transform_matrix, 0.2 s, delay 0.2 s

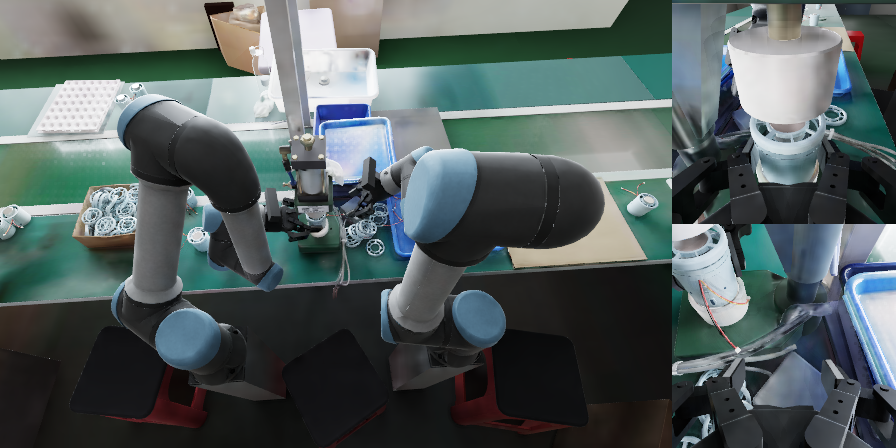R 401 -77 80, 12 63 -77, 98 -17 1, 68. L 339 39 99, 16 -90 -42, -99 -17 0, 50. Camera -173 -4 945, 50 -2 -86, -6 -100 -2
right matrix: 0.130 0.985 0.116 0.401 0.758 -0.175 0.628 -0.077 0.639 0.006 -0.769 0.080; gripper: 0.068
left matrix: 0.072 -0.985 0.156 0.339 -0.409 -0.171 -0.896 0.039 0.910 0.001 -0.415 0.099; gripper: 0.050

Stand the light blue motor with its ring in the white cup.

right matrix: 0.132 0.984 0.116 0.401 0.757 -0.176 0.629 -0.076 0.640 0.005 -0.769 0.080; gripper: 0.064
left matrix: 0.073 -0.985 0.157 0.340 -0.410 -0.174 -0.895 0.039 0.909 0.001 -0.417 0.098; gripper: 0.016
